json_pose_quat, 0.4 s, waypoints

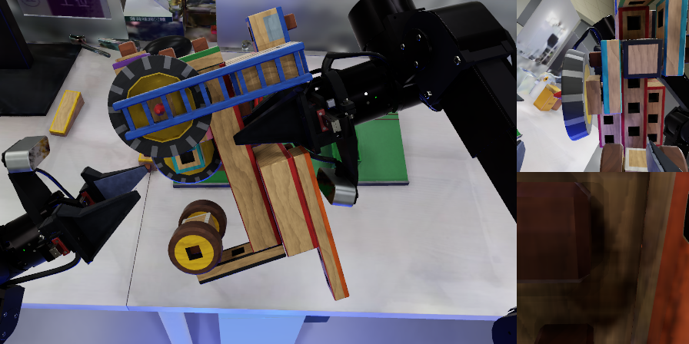R 287 18 358, -34 92 -21, -77 -14 62, 31. L 261 136 279, 43 -84 33, -79 -17 59, 78. Camera -1 -2 701, 57 1 -82, 8 -100 4
{"right": {"position": [0.287, 0.018, 0.358], "rotation": [0.164, -0.453, 0.634, 0.605], "gripper": 0.031}, "left": {"position": [0.261, 0.136, 0.279], "rotation": [0.632, 0.564, -0.119, 0.517], "gripper": 0.078}}

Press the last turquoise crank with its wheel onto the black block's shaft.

{"right": {"position": [0.285, 0.019, 0.362], "rotation": [0.163, -0.452, 0.626, 0.614], "gripper": 0.000}, "left": {"position": [0.270, 0.124, 0.292], "rotation": [0.642, 0.559, -0.089, 0.517], "gripper": 0.079}}
